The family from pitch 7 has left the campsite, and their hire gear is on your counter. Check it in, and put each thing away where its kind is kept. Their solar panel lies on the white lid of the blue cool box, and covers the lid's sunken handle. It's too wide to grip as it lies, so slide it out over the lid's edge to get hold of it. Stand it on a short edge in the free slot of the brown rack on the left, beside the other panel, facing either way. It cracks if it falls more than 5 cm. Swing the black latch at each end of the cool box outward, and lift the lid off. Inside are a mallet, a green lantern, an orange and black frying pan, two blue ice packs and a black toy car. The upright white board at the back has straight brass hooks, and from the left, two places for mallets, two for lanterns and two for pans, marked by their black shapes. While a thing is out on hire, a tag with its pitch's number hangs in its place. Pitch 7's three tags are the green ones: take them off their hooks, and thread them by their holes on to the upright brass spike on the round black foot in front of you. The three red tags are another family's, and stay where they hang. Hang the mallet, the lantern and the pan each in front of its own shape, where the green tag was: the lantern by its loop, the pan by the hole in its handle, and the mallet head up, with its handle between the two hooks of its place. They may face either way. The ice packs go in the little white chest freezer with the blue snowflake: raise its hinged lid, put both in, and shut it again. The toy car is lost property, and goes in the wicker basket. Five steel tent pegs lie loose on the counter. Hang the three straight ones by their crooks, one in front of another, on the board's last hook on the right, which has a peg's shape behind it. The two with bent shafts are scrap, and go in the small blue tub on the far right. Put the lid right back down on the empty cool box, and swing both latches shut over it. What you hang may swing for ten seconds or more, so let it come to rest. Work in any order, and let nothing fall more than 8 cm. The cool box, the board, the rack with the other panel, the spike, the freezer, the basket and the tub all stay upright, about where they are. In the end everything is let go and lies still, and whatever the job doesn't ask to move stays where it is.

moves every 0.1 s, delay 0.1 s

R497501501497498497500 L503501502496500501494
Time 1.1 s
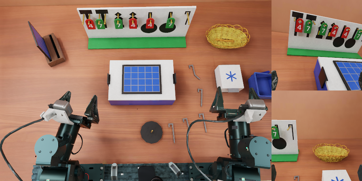C571 R576645299508501600600498492096 L456654295524506597595479478096

R494502503494495495500 L505502505492500503494
R487503506489489490489 L509502510485499505483
R481499507486484485489 L509494514482497508486
R473498508484478481484 L509490518478496510477
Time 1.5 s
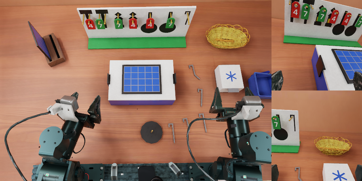C571 R575649300504512599600493497088 L460659297527523594595478478080

R469498509483475478489 L508490521476494511483
R468498509482473477485 L509488524476493511475
R468497510483473476490 L511488525477493511482
R467494510485472476486 L512489526476493510475
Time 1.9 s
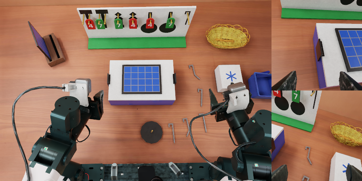C571 R567653303487539591594477523067 L465662301521559578598485485048

R469493510486472477490 L513489527476494510482
R472494511486473477485 L515490528477494509476
R473495513485473477489 L517490528478495508483
R474497513485474477485 L519496529482496506483
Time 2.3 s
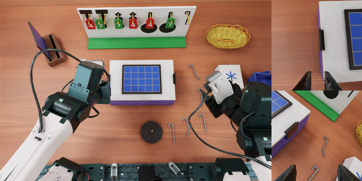C571 R557655305475565572576468556047 L470663306508586550600495493014

R476498514485475477490 L520503530486496505490
R478499514485476477486 L517508525493497502500
R478498516486476477490 L515510522
R479500516485476478485 L509502515503498500500
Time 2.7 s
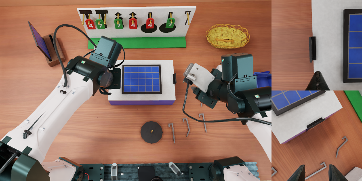C571 R548658307476587544549472583028 L475667313502595532600500496000

R479501516485476478489 L507495512504499499500
R479502516485476479488 L504491510504499499500
R479503516485476479493 L503491511504499499500
R479508518487479482490 L503491511504499499500
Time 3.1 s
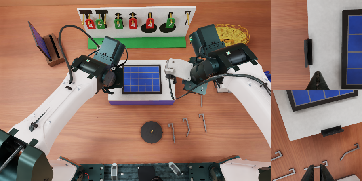C571 R540660310490598516521486597009 L476669314501595531600500496000

R480513520490483485493 L503491510504499499500
R484517519495489491500 L502494508503499500500
R487518517499494495500 L501497504
R492510511501497498500 L500499503
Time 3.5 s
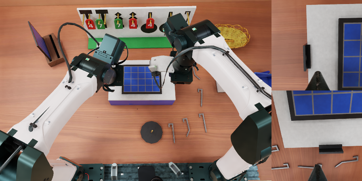C571 R534666314502600502504498600000 L477667316502594534600499497000

R494503508502498499500
R495499507502498500500
R495499506502498500500
R496500505
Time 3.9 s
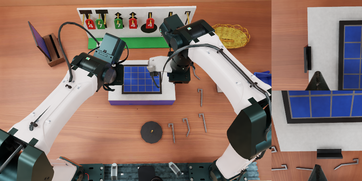C571 R534667315504600501503499600000 L477667317501594534600500497000

R496501504
R496500504
R498500503
hold
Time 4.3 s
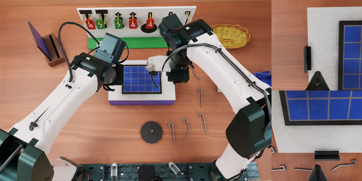C571 R533667316504600502501498600000 L477667317501594534600500497000

hold
hold
R500507504 L499506503
R500513508 L498512506500498500500
R501520508 L496520505
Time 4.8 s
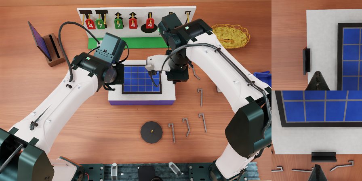C571 R532668318503600504501496600000 L477667318502593536600499497000

R502525507499500500500 L494526503498498501500
R505525502 L492529497497498501500
R507525495496500498500 L489531492495498502500
R513518492496500498500 L483524490495498502500
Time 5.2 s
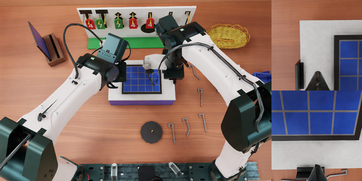C571 R530674321502600507499493600000 L479672322503592538600498497000

R518512493496501498500 L479517490495498502500
R521508493497501499500 L476513491496499502500
R521505495 L478511491497500502500
R519504494 L479510491497502501500
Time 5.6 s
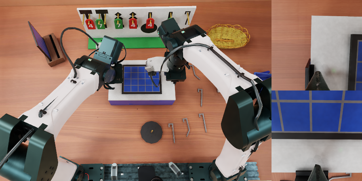C571 R533678321503600504499496600000 L474675322501593537600499501000

R517501495 L480509490497502501500
R515500494 L484507490498502500500
R515501494 L486507490
R515502494 L487507490
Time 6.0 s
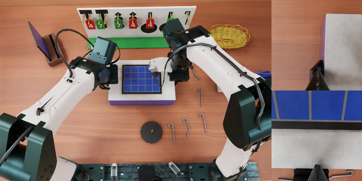C571 R536679321503600504498496600000 L471678322501593536600499501000

R515502494 L485508490
R513502494 L486507490
R512503494 L488508489
R512503494 L489509489
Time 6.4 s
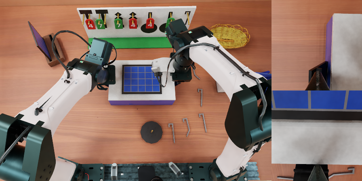C571 R538679321504600504498496600000 L469679322501593536600499500000

R512504494 L488511489
R510502493 L490510489497501501500
R507500493 L492508488497502501500
R506499493 L493507488497502501500
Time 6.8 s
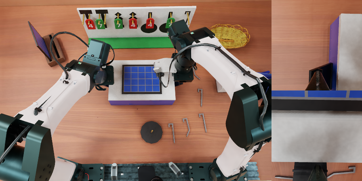C571 R540681322504600504498496600000 L467680322501593537600499501000

R506499493 L493507488497502501500
R506499493 L493507488497501500500
R506499493 L493507488497501500500
R504498494 L495505490
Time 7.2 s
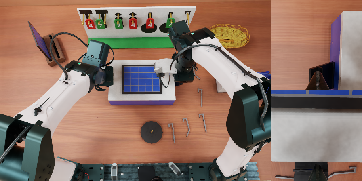C571 R540681321504600504498496600000 L466681321501593536600499500000

R502497496 L499502494
R500496498 L500500497
R499496500
R499497500
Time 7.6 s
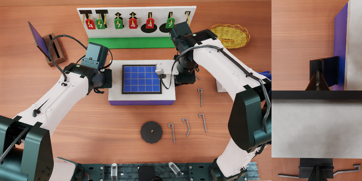C571 R542681320504600503499497600000 L466682319501594535600500499000

R499498500
hold
hold
hold
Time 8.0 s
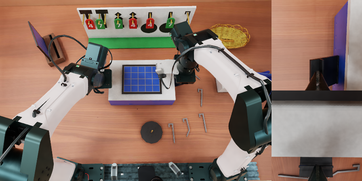C571 R541681320504600503499497600000 L466682319501594535600499499000

R498494500500500500518 L501491500
R497489500500499500518 L503483500
R494486501501499500531 L503474502502499496514
R489484505502499500520 L505466507505498491506
R485488506502500500529 L504467506508496482505
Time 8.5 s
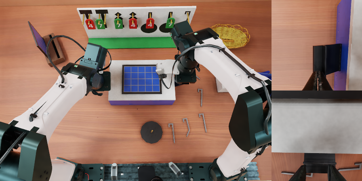C571 R542679319504600502499498600033 L465679315501595530600499499006

R479493505502500500520 L502473503508494475500
R475498503501500500529 L501482496507493469508
R475501501500501500520 L503492487504494466506
R476507501499502499513 L505495484503495463509
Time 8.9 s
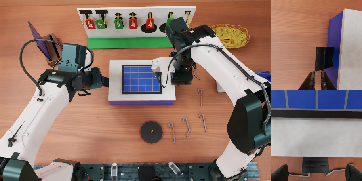C571 R536675320503600505498495600072 L461672315519589541597476506011

R477514501 L507492484504495462507
R478519501497502499500 L508490484504496460510
R480522501497501499500 L508488484504496460507
R485517502 L508488484504497459509
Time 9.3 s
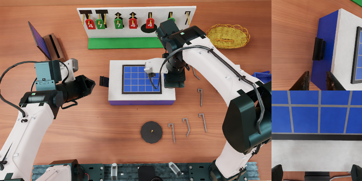C571 R531677319503600505498495600080 L459673310544574551582443512024

R489513503 L508486483504497459506
R492511503 L508485482504498459509
R492511503 L507484482504498458507
R492511503 L507484483504499460508
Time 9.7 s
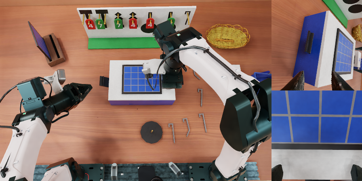C571 R530678319503600504499496600080 L457672305562549561554417512035

R492511503 L506484482502499462506
R494508501 L507486483499501468505
R497504501 L507490485496502472500
R499504500 L507493490496503480500
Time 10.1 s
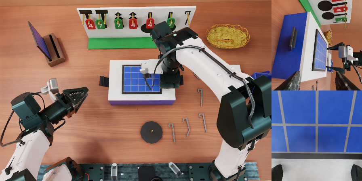C571 R528679320503600504499496600080 L457669302570522568527404504043

R499503500 L506497493493503485500
R499503499 L505500495493503490500
R500503499 L503500498496502494500
R500503499 L502500499497502496500
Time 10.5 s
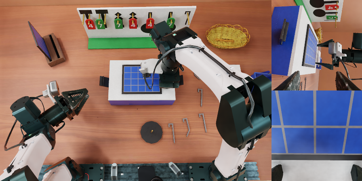C571 R528679320503600504499496600080 L458668300572516567516401506043

R500503499 L502501499497502496500
R500503499 L501500500498501497500
R500503499
R500503499
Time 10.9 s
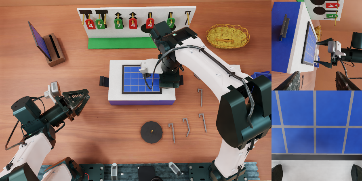C571 R528679320503600504499496600080 L459668299574515566512401509043

R500503499
R500503499
R500503499
R500503499
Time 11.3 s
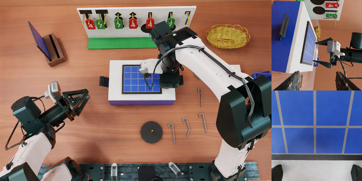C571 R528679320503600504499496600080 L459668299574515566512401509043

R494503499
R489503499
R481502498
R476503498
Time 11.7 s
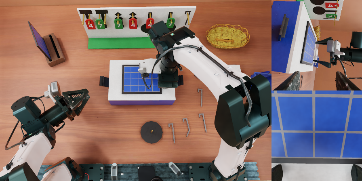C571 R526679320504600504498496600080 L459668299574514566512401509043

R473503497
R472503496
R472503496498502501500
R472503495498503501500
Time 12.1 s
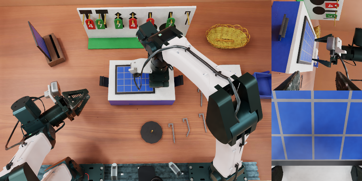C571 R518679321505600505497495600080 L459668299574514566512401509043

R480503495498503501500
R482503494498503501500
R483503494498502501500
R482503495498501501500
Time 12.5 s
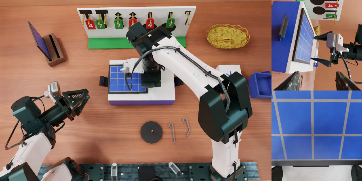C571 R512679321505600506498494600080 L459668299574514566512401509043

R485503495497501501500
R487503495497501501500
R489503494497502501500
R488503494
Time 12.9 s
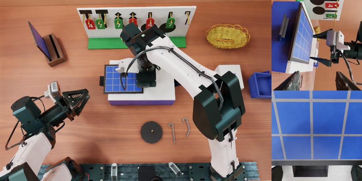C571 R508679321505600505498495600080 L459668299574514566512401509043

R487503494
R487503494
R490503494
R494503494
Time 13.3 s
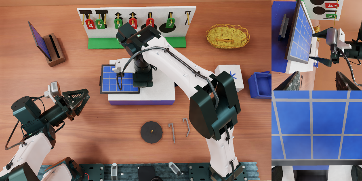C571 R505679321505600505499495600080 L459668299574514566512401509043

R496503495
R496503495
R496503495
R496503495
R497503495
R497503495
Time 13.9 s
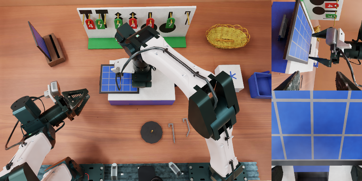C571 R505679321505600505500495600080 L459668300574514566512401508043

R497503495
R497503495
R498503496
R498503496
R498503496
R498503496
R498503496
R498503496
R498503496
R498503496
R505500496 L500508500
R511497497 L500516500500501500500
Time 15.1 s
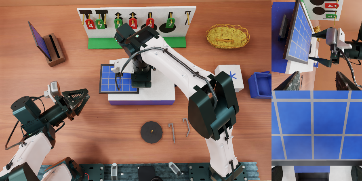C571 R505679321505600505500495600080 L459668300574514566512401508043

R518485497 L501531498
R524473497 L503541496498502499500
R536458497502505502500 L510538495496502498500
R546443499505510504500 L517530495495503497500
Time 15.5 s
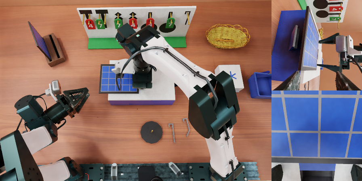C571 R506679319505600501500499600080 L457676303574514566515401504043

R554441500511520507500 L522518499494502496500
R556446498515528509500 L524515501491501495500
R556458493515533510500 L524514503488499494500
R556466491513536510500 L522513505488498494500
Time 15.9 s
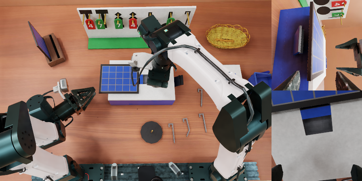C571 R520668318499600506520494598080 L463679306576512564517402497043

R557469490512538509500 L520513506489497495500
R556470490513539509500 L517512507490496496500
R556470489513539510500 L510510504491496497500
R556470488513539510500 L504507502493497497500
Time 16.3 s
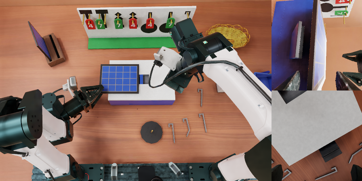C571 R536662315493598517555489583080 L469682309577513563515401502043

R556471488513539509500 L500504501495497498500
R555473488513539509500 L501504499496499498500
R556475487513539509500 L502503498497499499500
R556475486513539509500 L502503497497500499500
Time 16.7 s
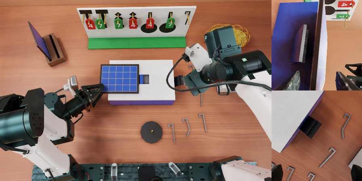C571 R551656313492595530584490553080 L469683310575514564513401506043

R552476486513536508500 L502503497
R549478487512534507500 L501502497
R540482488510527505500 L501502497
R532485489508522504500 L501502497
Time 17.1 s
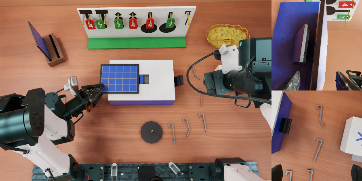C571 R566651311496591541598496519080 L470683310575514564513401506043

R521488492507514501500 L501502497
R515489494506509500500 L501502497
R512490494505506498500 L501502498
R512491494505505498500 L501501498
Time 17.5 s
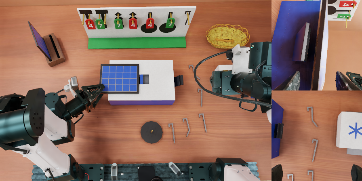C571 R570650310497590543600500507080 L470683309575514564513401507043

R512490494505504497500
R512490494505503497500
R510491495504503497500
R507496497502502497500
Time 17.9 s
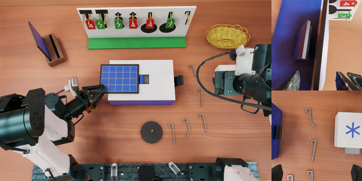C571 R572648309498589546600500504080 L470683309575514564512401508043

R505500498
R504501499
R503500500
hold
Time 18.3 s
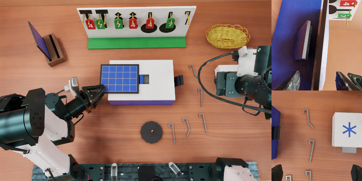C571 R573648309500588547600498503080 L470683309575514564512401508043

hold
hold
hold
hold
L500499500500500500480
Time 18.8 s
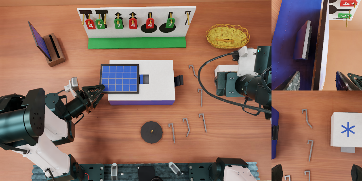C571 R573648309501588547600498503080 L470683309575515564512401508043

L500499500500500500480
L500499501500500500474
L500498501500500500483
L499498501501500500494
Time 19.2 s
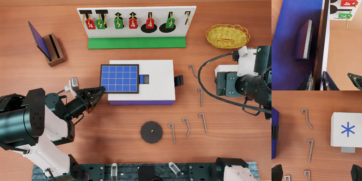C571 R573648309501588547600498503080 L470683309576515564512401508011

hold
hold
hold
L499498501500499500492
L500496501500499500492
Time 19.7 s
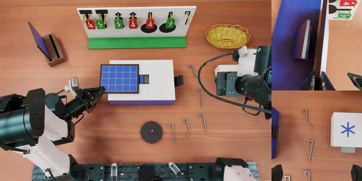C571 R573648309501588547600498503080 L470683309576514564512401508008

L500493500500499500493
L500492500
L500490500
L500488499
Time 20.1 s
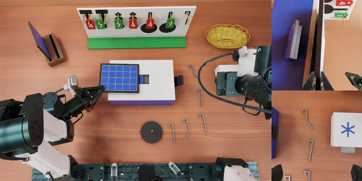C571 R573648309501588547600498503080 L470680309576514564512401507006

L499486500
L500484500
L500487501
L499490503503500501497
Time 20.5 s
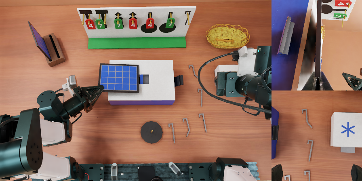C571 R573648309501588547600498503080 L470677308575515564511401510005

L500495502
L500494503503500501497
L500495503503500501497
L500495503503500501497
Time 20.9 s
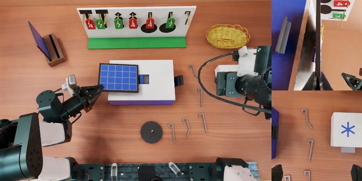C571 R573648309501588547600498503080 L470676308575516564512401511005

L500495503503500501497
L500495503503500501497
L499495502
L499496502
L500496501
L500497501
